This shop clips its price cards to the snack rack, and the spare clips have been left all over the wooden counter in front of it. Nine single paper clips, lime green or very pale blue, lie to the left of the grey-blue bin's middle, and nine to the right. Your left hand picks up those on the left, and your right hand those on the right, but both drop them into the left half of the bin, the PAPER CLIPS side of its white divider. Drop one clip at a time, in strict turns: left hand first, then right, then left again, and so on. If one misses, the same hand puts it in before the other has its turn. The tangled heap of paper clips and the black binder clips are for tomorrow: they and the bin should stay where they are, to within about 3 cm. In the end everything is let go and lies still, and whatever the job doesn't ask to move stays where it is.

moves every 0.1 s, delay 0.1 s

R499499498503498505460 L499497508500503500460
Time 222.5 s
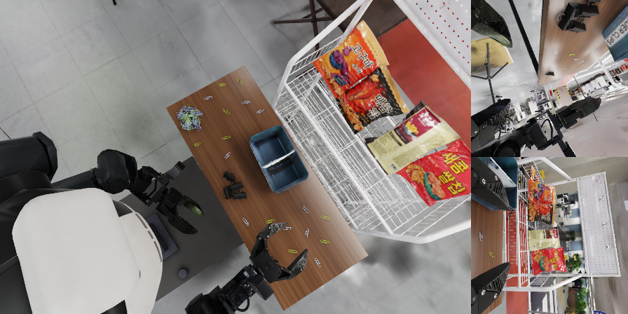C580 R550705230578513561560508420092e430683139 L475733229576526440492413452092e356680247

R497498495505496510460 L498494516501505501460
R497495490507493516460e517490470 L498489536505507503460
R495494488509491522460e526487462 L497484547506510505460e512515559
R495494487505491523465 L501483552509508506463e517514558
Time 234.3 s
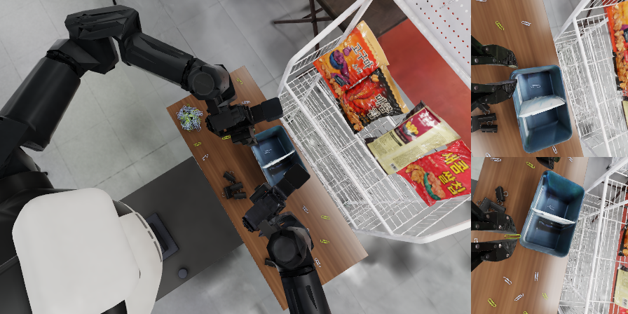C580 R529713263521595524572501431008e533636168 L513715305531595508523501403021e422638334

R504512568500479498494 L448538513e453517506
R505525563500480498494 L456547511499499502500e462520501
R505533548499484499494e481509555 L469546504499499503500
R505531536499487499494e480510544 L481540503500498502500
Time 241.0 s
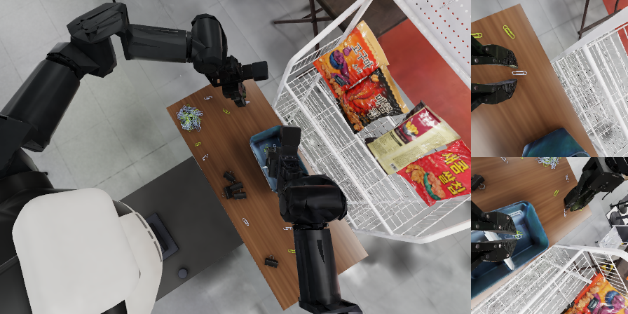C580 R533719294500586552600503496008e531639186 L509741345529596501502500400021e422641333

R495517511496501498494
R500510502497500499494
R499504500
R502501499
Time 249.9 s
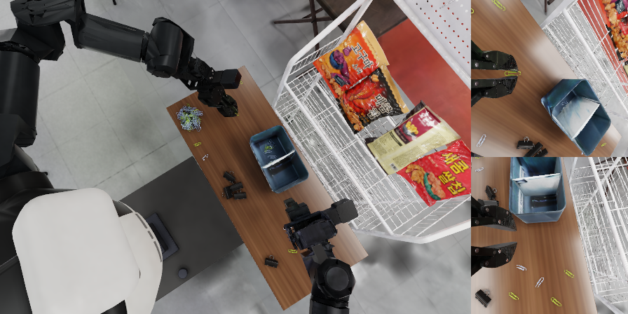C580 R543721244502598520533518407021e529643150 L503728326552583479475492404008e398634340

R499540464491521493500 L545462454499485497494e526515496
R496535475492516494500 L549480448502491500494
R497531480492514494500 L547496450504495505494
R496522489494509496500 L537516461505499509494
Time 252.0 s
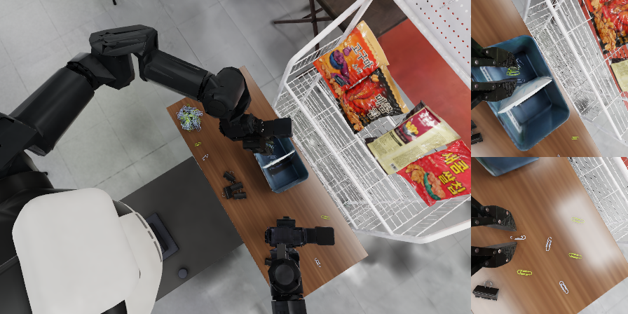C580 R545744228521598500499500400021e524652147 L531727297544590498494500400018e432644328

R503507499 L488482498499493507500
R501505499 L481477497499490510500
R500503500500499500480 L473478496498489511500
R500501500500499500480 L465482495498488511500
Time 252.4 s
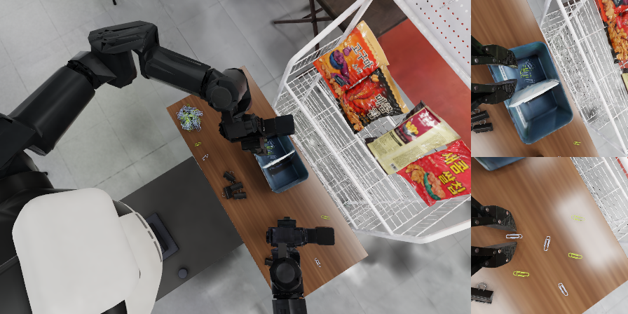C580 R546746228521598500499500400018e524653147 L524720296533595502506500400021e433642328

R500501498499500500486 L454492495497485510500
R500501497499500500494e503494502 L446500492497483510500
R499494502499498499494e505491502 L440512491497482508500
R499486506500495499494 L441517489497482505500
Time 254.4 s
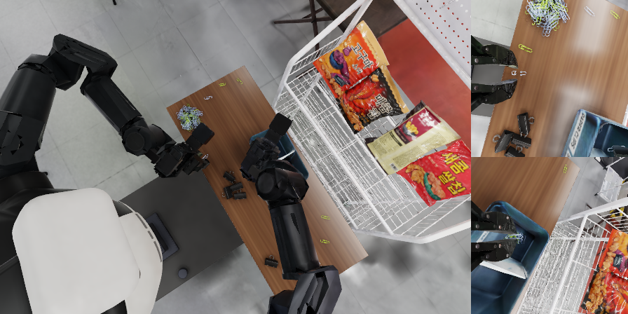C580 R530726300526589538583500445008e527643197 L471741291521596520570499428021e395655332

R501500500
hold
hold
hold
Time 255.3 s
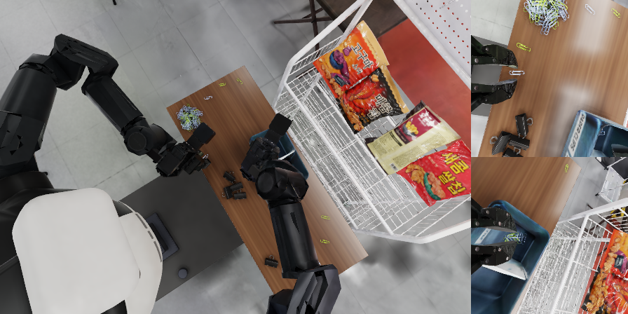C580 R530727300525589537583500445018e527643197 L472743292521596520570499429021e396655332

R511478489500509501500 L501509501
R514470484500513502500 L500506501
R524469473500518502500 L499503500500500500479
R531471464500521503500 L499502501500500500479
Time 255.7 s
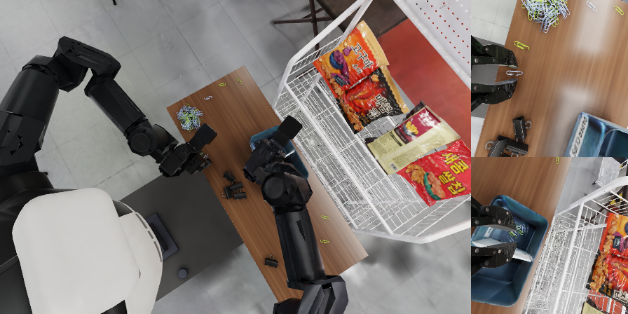C580 R535719293529590532574500433021e529642192 L473746292521596520570500428018e397656332

R536483457500522503500 L499501501501500500486e505495503
R536493456500522503500 L499501502501500500494e506494503
R535505453499522504500 L503494501500502500494
R536510453499522504500 L508487501500504500494
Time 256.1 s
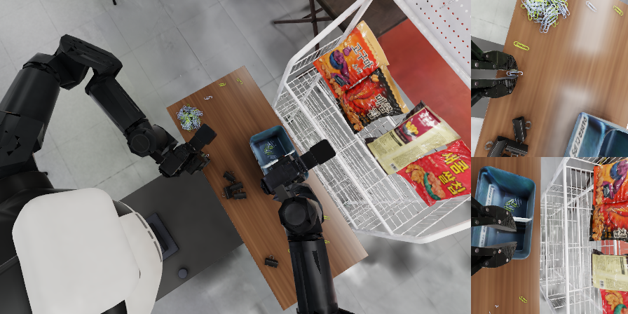C580 R550713276534592521549502413021e532641178 L473746292521596521570500428008e398654333

R535517454499522503500 L525468504501508499494
R534521455499523503500 L536455506501511499494
R533526455499523504500 L553447508501514497494
R534529456499523504500 L559447509502515497494
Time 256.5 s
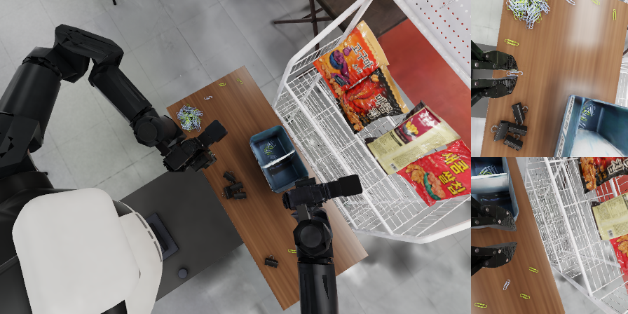C580 R564720257534594509518502402021e531644168 L482733292522596517559500419008e404649335

R531532460498522503500 L568453512502515496494
R528534463498521503500 L572461512501515497494
R520531473499517503500 L573480514502513498494
R513527481499514502500 L574495513502513497494
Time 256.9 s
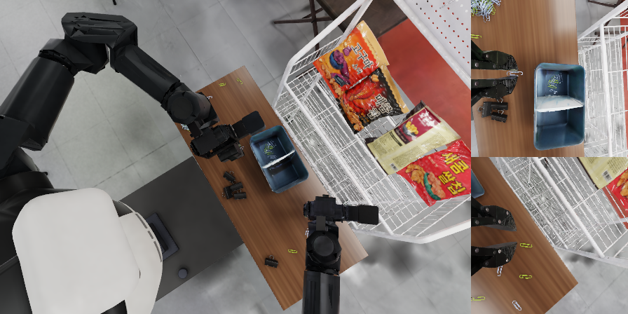C580 R576733241531595497488501401021e530648165 L508718294529595511539499408008e421639334

R506520491500509501500 L557516512502512498494
R503515494500506501500 L542527514503509499494
R502507497500503501500 L522527510502506501494
R501502499 L512518507502504500494
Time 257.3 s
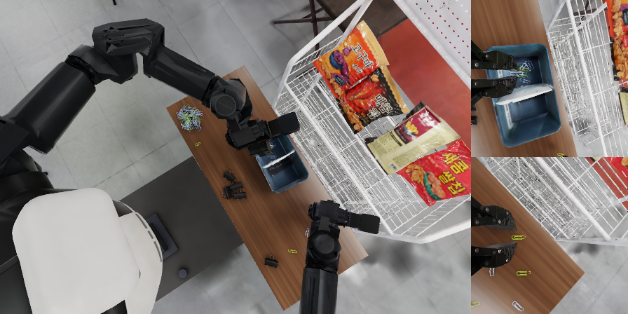C580 R579740238529596493477500403021e528651166 L528723296533594507524499403008e437637327

L506507506
L502502503
L501500502
L500500503
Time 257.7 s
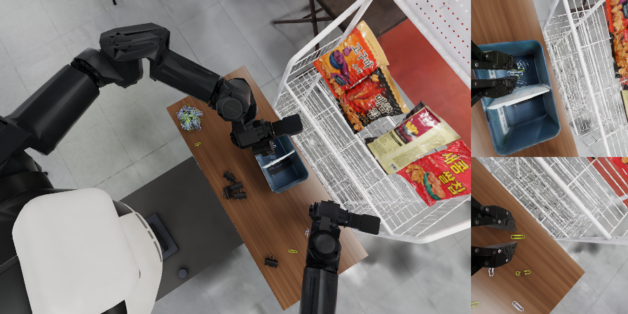C580 R579741237528596493476500403021e528651167 L531727297533594506520500402008e440638325

L500500503
L501499502
L502499502
hold
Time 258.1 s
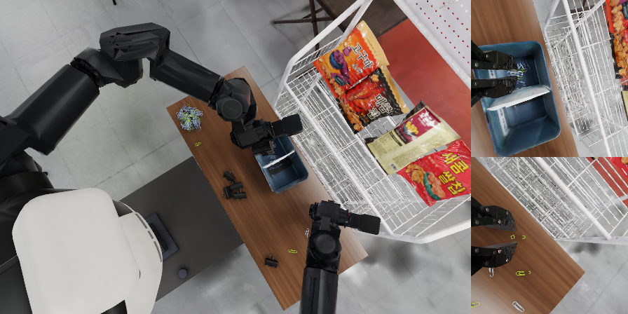C580 R579741237528596493476500403021e528651167 L531727298533594507520500402008e440638325

hold
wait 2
R502507499 L500500500500500500515
R504513498 L500500500500499500515
R503514496 L497495500500499501512
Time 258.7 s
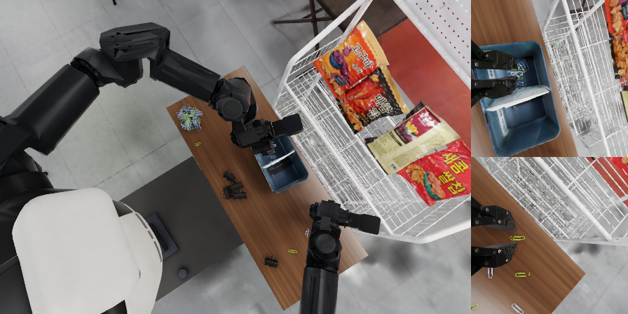C580 R580742238528596494476501403021e528652167 L532727298533594507520500402012e440637325

R503512496 L493491499500499501506
R502509498 L484482501
R501506498 L476475502499498500500
R499503498499501500480 L463477502499496500500
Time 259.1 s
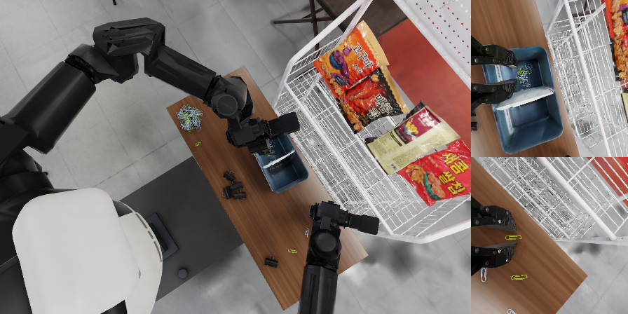C580 R581746237528596493476500403021e528653168 L526723299532594508522501402021e435636328

R499502499499500500480 L453482501499496500500
R500501499500500500486 L443497500499497501500
R500501498500500500494 L441507501499497502500
R497494501500497499494 L441517501499497502500e449514510
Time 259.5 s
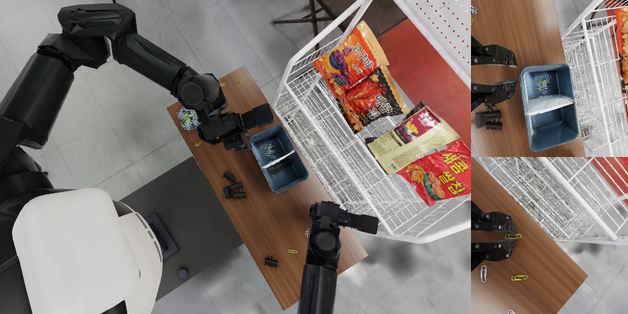C580 R581746237528596493476500403008e528653169 L507717300531595510528501404021e419635336

R495488504499495499494 L442522502499496501500e448515506
R489472515500488499494 L443527500498496502500
R484460523501483499494 L446529500499496502500
R477451533501478499494 L449531500499496502500
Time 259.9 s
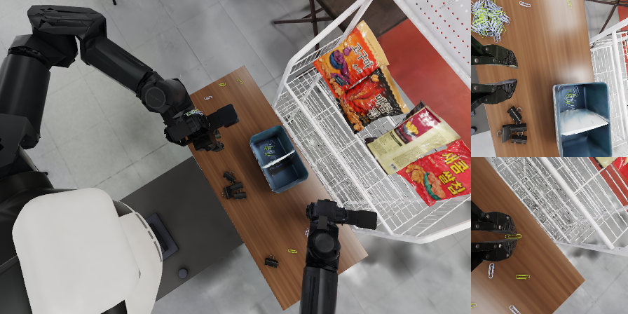C580 R578742239529596495484499401008e529651167 L488725302529595510533500405021e401639339

R472449539501476499494 L451531499499497502500
R467452546502475498494 L460525500499497502500
R464458549502474498494 L467521499499498502500
R459468553501474499494 L480514500
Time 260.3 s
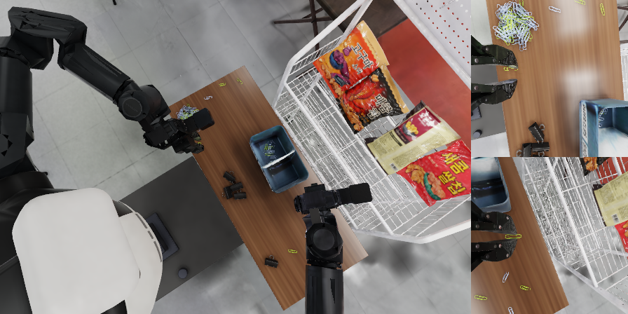C580 R565721256530595507522500402008e531643169 L468737303527596511538500407021e386640338

R459475553501475498494 L485510499499499501500
R457488554500475498494 L493504499
R458497554500475498494 L496501499
R461511551500476499494
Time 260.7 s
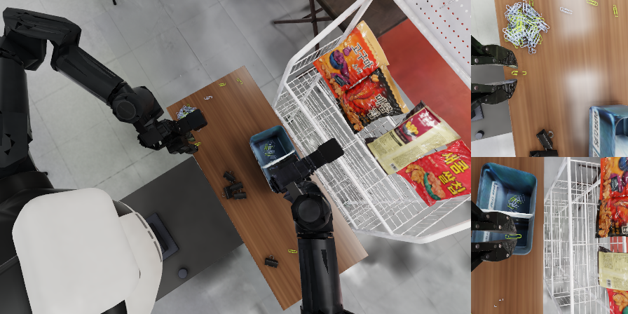C580 R547713279527595519556501417008e531640184 L464740303526596511539500408021e382640337

R464521547500477499494
R473528534500481499494
R480529525500485499494
R491523514499491499494
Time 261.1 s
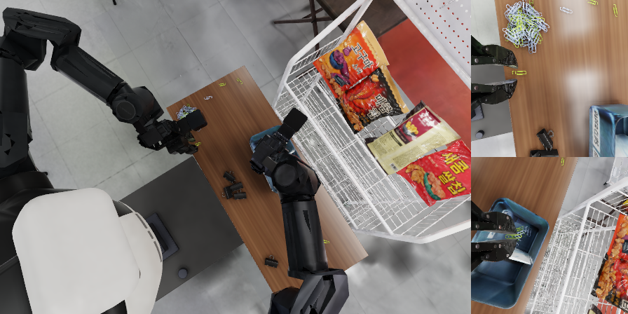C580 R533722297520594528579501439008e527640200 L464740303526596511538500408021e382640337

R493516508499494499494
R499507503500497499494
R500503500
hold
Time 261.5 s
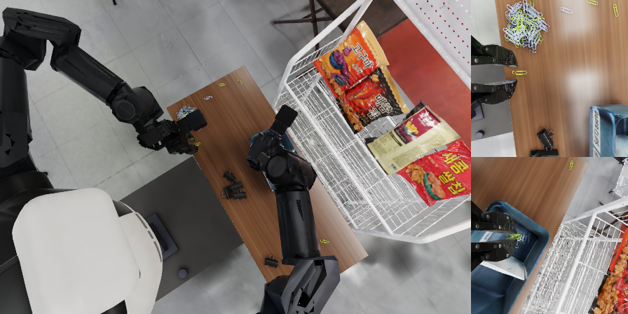C580 R530727300519594529584500445008e524641205 L464740303526596511539500408021e382640337

hold
hold
R501500499500500500515 L502507502
R501500499500500500515 L504514503
R501495498499498500512 L504515504
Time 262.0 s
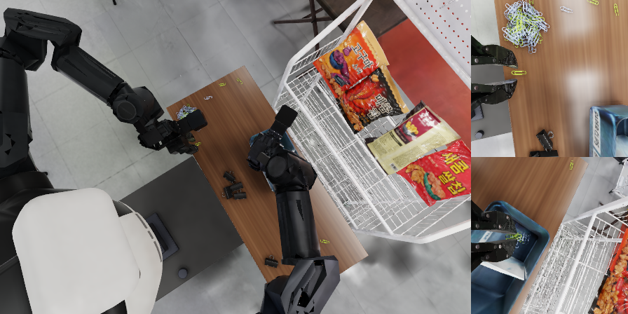C580 R530727300519594529584500445013e524640204 L464742304526596511539500408021e383640337

R501489497499496499505 L502512503
R506480491500493498500 L501508502
R508475483500491498500 L500506500
R515474469499489497500 L500503499501500500479
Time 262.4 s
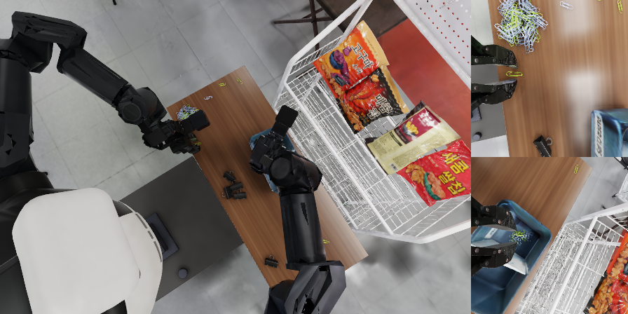C580 R531724298518594529587498450021e526638203 L465745305526596511539500408021e384642337

R518476460499486496500 L500502500501500500479
R521483453500487497500 L500501499500500500486
R520488451500488498500e512495450 L499501499499500500494
R520494449500490498500e507501449 L503495498500502500494
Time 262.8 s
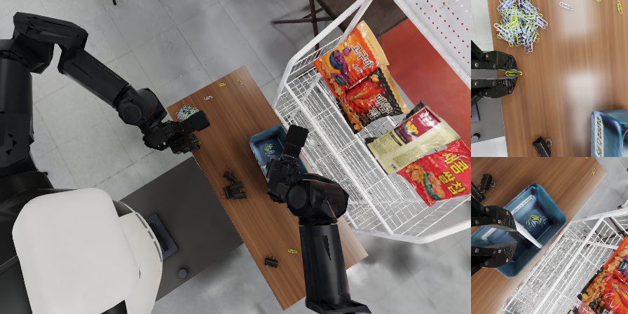C580 R538716282517594530594494466021e532631188 L465746305526596512539501408008e385642337

R518498451501491499500 L507489499500503500494
R518505449501493500500 L522474498500505499494
R519508450501495500500 L534462498500507498494
R518514450501497501500 L549454498501509497494
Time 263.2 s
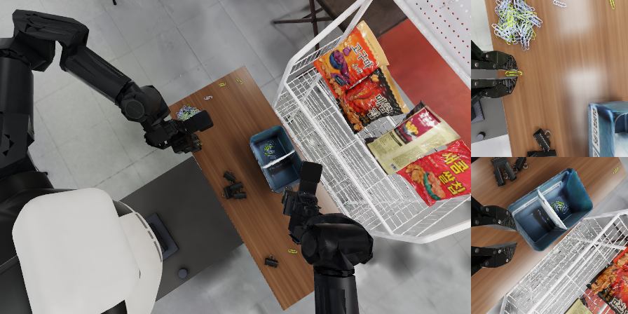C580 R549716257515593533598492480021e534631165 L469740303526596509534500406008e388641338

R517517451 L555452499501510497494
R516525452501500502500 L562455498501511497494
R516528455501501503500e486510462 L564459499501510497494e550496497
R513532459501503503500e487512471 L568469498501510497494e555499491
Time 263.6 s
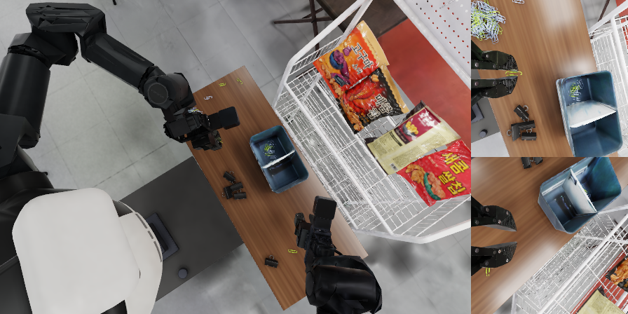C580 R556722240513593535598493481021e531631148 L487725301528596506521499402008e402637339

R511532467502504503500 L570477497501510497494
R509529474501504503500 L569493497501510498494
R506525479501504503500 L567506498501509498494
R504516489501503502500 L549519500501507499494
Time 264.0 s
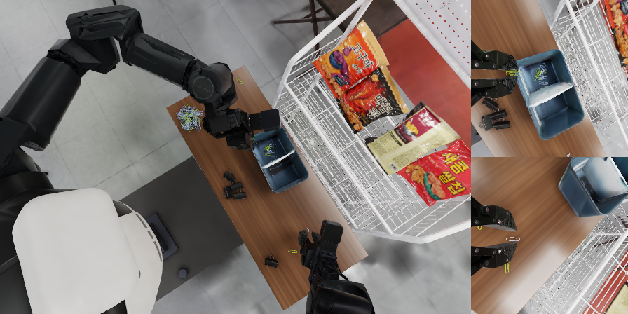C580 R562736225511593536597498477021e526635138 L518717298533595501503499400008e427637332

R504512491 L535526501501506499494
R502505497 L519523502501504500494
R500502500 L509516501500502500494
L504507501
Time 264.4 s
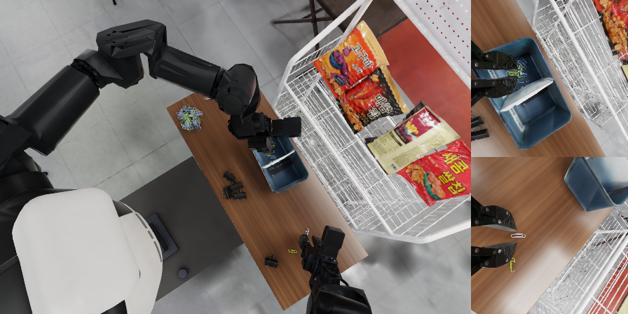C580 R563740222510593536597499474021e525636137 L531726297534594498495500400008e439638325

L501503501
hold
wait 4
R500507503500501501500 L500499501500500500515
R500514506 L500500501500500500515
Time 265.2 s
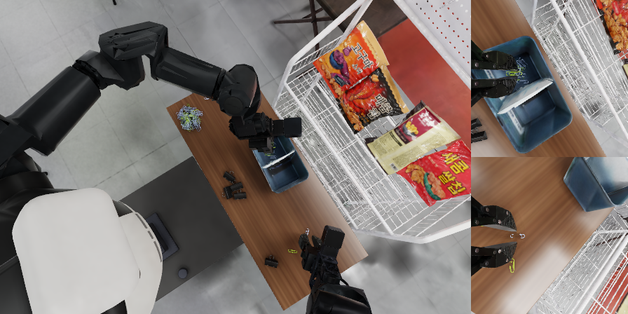C580 R563741222510593536597499474021e525636138 L531727298534594498495500400008e440638324

R500515506 L499495503501502502512
R501512503500501500500 L498489506501503504506
R501507501 L497477512501505507500
R500505500 L494471519501506510500
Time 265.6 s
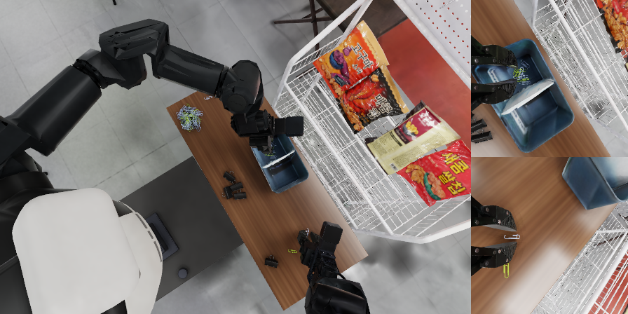C580 R563745225510593536596500473021e526639141 L530725299529596498491500400021e442635323

R500502500500500500480 L493470529502507509500
R500501499500500500480 L491475535503508509500
R500500499500500500486 L488485537504507508500
R500501498500500500494 L490491534503506506500
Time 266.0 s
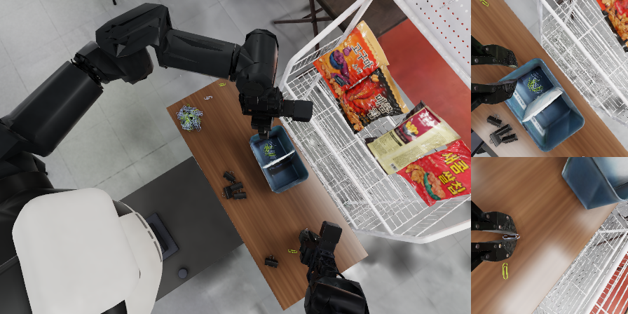C580 R563746225510593537596500473008e526639141 L526715310516599496480500402021e448624321

R499493500499502500494 L487501535503506506500
R498486502499503500494 L486505537503507505500
R494469518500505500494 L484512541503509505500e495489504
R491458530501507500494 L481517547503510504500e493494506
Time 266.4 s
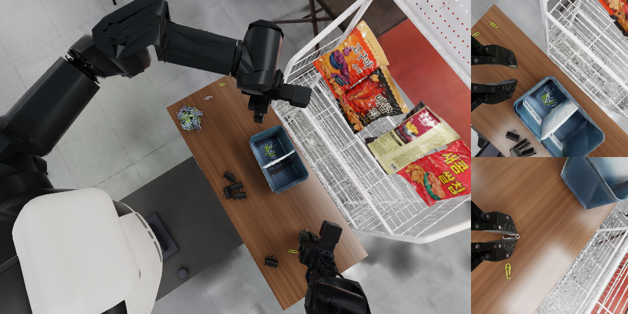C580 R562743225511593534595500469008e527639142 L521716323508600497470500405021e448619321

R485452547502508499494 L478523552503511503500
R481454553501510499494 L477528553501511502500
R478458560501509500494e509510540 L477531551500512500500
R479462560500510500494e508512545 L476533551499511498500
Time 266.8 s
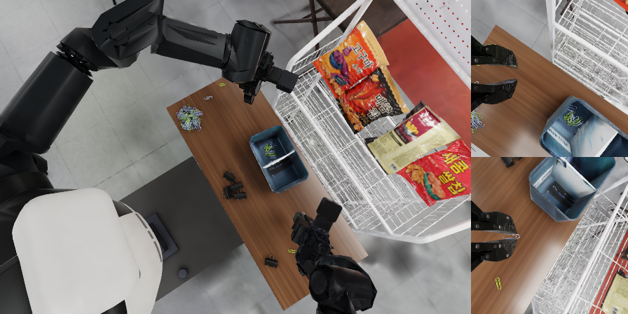C580 R554726243516593532590500456008e530638151 L515725343506600498453501411021e444620324

R476470561500511501494 L477531547497510496500
R476474564501511500494 L479529545496510495500
R475482565501511500494 L483522537496507495500
R473491564500510500494 L485517531496505496500
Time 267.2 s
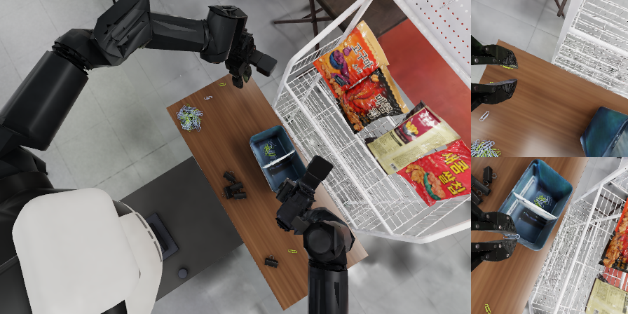C580 R545714268520594529581501441008e532642171 L508736361512599492440501420021e436628329

R473506562499510500494 L491510521497504497500
R475517560500511501494 L493507516498502498500
R480527544499510501494 L499503505
R487532530499508500494 L500501502
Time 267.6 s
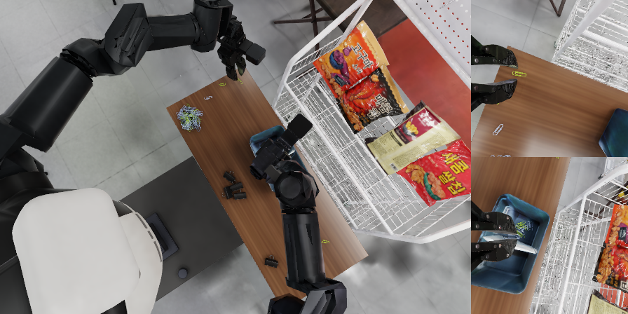C580 R534717293524594526572501430008e527646195 L504740369515598487436500424021e435636328

R494526517499506500494
R495518509499503501494
R500508504
R500502501
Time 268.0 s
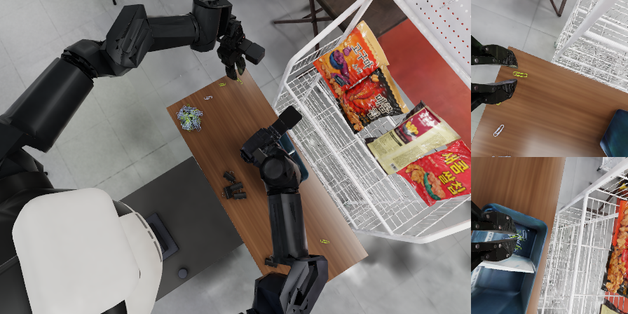C580 R531726300525594523567500426008e521650204 L504740369515598487436500423021e435636328

hold
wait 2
R500499501501501500515 L501507499
R500499501501501500515 L501514497
R501495497501500501512 L500516495501499500500
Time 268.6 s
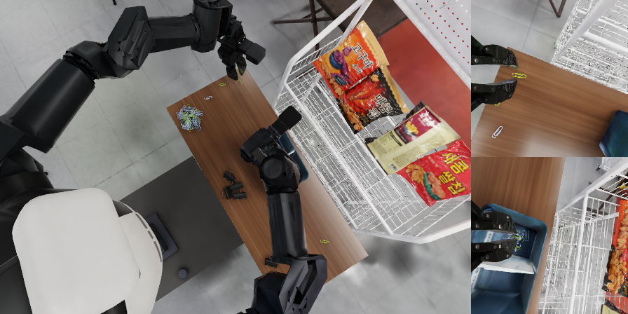C580 R531726300525594523566500425009e521650204 L505741369516598487436500423021e436637328

R502489494501499501505 L500512497
R503479486503499502500 L500507498
R503472480504499503500 L500506499
R507471466505500503500e520490454 L500503499499500500479
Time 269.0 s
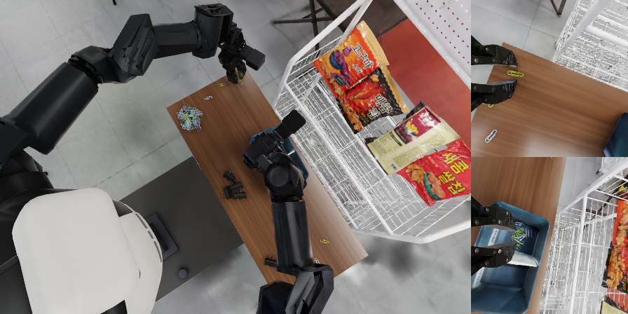C580 R531723297523594525567503426021e523650199 L505746368515598488436501423021e437640326

R507472456506501504500e519489443 L500501499499500500479
R510482447505504503500 L500501499500500500486
R508491446504505503500 L499501499500500500494
R506504444503507502500 L501496495499499500494
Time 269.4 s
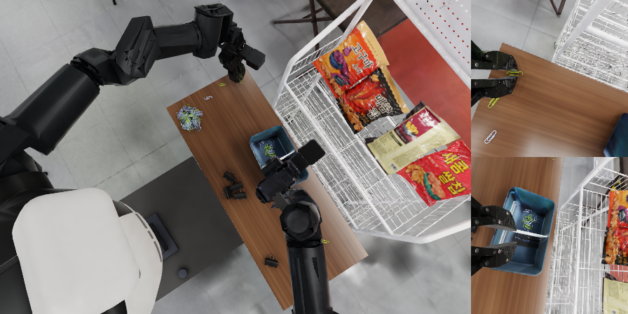C580 R536713276519593530563512423021e530646174 L505746368516598488436501423008e437640326

R508510444502510501500 L502490491499498500494
R506518444501512502500 L509475479500496498494
R507520446500514501500 L514464468499495497494
R507524446499517501500 L520455451498494497494
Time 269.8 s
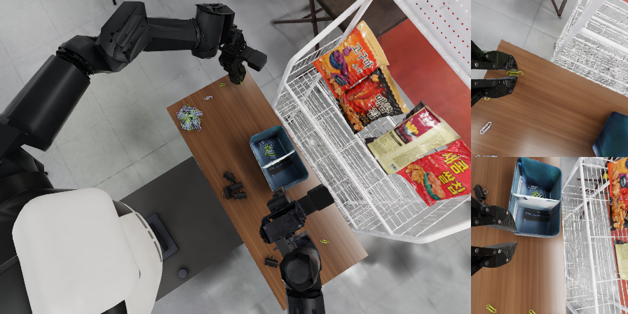C580 R540716256522593530552515416021e528647152 L505742364517598489440501420008e434634330

R506526447498518501500 L524453442498493497494
R506528447496521501500 L527456435498493496494
R505530447495523502500 L527461435498493496494e500490500
R503531450494523502500 L526470432497493497494e506502497
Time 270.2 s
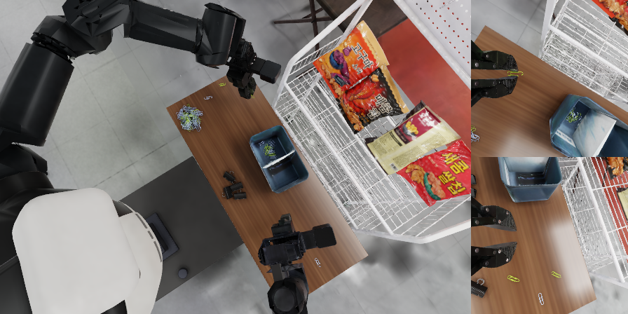C580 R545728231529594518523511403021e521647136 L515724340522597489451502413008e431620333

R505529452494524502500 L529475428497492496494
R502524463495520502500 L527490426497493496494
R502519469495517501500e493511497 L527501427497493496494
R502513480496512501500e495509499 L518519443497494498494
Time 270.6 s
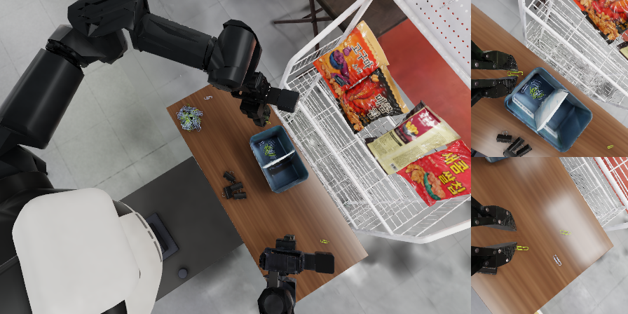C580 R547737215530595503494505400021e518648132 L525716316529595490460502408008e436622330

R501508488498508501500 L513528458498495499494
R502503495499504500500 L506527480499495500494e507528490
L503519487e502522494
L501509497
